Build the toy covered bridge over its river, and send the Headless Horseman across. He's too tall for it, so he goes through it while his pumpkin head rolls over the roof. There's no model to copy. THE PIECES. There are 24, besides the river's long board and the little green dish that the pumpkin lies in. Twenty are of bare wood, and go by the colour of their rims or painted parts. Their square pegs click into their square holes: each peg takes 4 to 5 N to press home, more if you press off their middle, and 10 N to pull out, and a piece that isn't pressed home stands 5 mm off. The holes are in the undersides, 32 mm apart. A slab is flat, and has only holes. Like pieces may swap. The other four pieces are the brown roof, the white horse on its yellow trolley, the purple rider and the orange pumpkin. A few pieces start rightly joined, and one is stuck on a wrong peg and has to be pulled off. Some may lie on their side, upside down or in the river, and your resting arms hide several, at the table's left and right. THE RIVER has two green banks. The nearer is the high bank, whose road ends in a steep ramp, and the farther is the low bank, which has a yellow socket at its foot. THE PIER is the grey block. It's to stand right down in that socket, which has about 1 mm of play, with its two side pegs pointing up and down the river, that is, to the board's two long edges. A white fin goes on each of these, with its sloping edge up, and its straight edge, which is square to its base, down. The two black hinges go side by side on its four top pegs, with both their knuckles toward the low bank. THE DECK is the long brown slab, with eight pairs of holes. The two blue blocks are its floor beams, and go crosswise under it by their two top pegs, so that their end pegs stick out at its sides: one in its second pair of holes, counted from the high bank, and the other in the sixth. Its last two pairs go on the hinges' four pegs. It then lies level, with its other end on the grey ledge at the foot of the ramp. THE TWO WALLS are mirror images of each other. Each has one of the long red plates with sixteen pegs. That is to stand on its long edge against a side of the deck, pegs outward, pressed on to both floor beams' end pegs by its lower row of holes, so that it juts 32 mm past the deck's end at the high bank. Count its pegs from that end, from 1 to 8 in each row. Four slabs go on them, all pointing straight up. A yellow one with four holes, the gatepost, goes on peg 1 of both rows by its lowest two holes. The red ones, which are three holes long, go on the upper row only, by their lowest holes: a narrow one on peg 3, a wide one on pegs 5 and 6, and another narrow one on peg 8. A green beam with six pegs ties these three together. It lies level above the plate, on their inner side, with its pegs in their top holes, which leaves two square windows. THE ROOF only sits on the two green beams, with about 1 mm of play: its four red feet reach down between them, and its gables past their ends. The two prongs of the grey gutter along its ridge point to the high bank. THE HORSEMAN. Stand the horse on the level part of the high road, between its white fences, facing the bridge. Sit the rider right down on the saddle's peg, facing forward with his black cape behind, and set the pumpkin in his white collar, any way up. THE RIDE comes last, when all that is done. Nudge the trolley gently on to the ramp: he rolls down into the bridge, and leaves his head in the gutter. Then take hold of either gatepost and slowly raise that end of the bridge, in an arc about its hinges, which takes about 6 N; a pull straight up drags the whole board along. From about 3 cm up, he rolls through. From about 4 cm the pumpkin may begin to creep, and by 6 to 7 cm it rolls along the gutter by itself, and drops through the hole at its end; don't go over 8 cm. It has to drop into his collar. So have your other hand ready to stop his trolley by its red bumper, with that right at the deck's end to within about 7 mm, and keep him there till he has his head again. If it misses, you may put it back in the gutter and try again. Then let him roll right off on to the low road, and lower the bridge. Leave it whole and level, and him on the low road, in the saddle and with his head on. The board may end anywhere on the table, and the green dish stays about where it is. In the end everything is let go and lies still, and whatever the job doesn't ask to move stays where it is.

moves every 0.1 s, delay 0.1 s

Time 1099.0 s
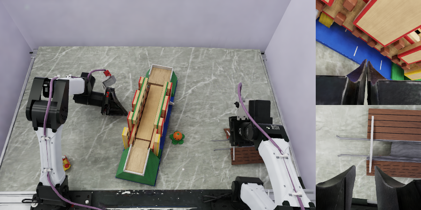C559 R580724344491587548599504511029 L479734376598516490502441420000

R506499508502503497500
R504499506501502498500
R502499504
R500499502
